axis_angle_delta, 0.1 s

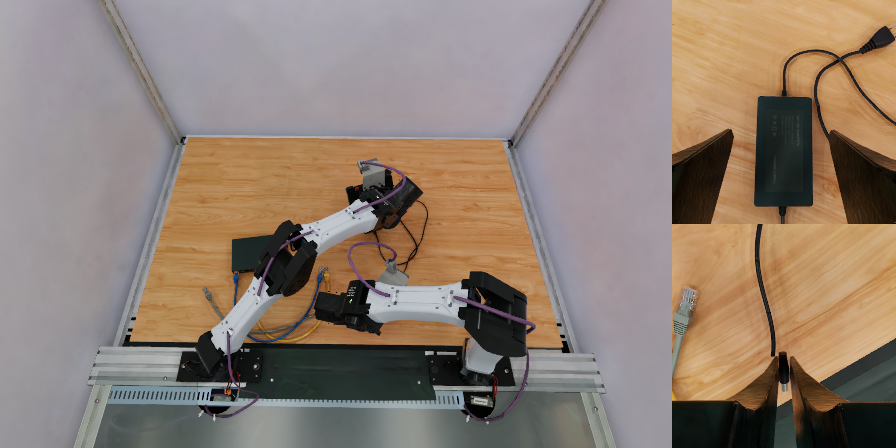R 119 -67 49, 43 -29 -86, -57 -82 0, 8. L 446 -59 84, 81 27 -52, 34 -94 4, 77. Camera -152 20 963, 51 1 -86, 1 -100 0

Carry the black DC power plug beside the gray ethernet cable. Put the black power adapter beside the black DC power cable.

right position: -0.3 1.2 -0.9; rotation: -0.01 0.44 -0.90 2.3; gripper: 0.0
left position: -2.1 2.4 1.6; rotation: 0.43 0.85 -0.30 4.9; gripper: 7.7
